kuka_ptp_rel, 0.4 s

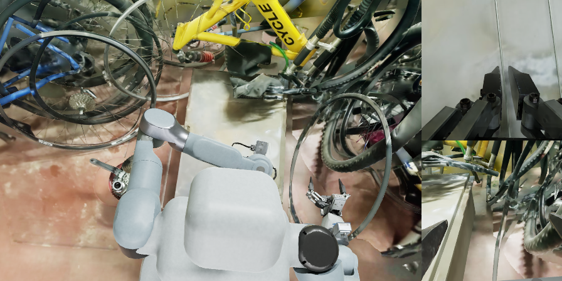R joints -146 70 60 133 36 16 -6, 252 -369 419, 95 0 -31, 0 -100 1, 101. L joints -4 -84 73 -104 -133 -8 -81, 333 -136 276, 34 -10 -93, -16 -99 5, 10. Camera -25 38 1526, 33 2 -94, 8 -100 1

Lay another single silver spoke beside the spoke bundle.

L: PTP_REL {A1 -0.70, A2 -0.28, A3 1.46, A4 0.49, A5 -0.65, A6 -0.96, A7 1.33}
L: GRIP(10.1)
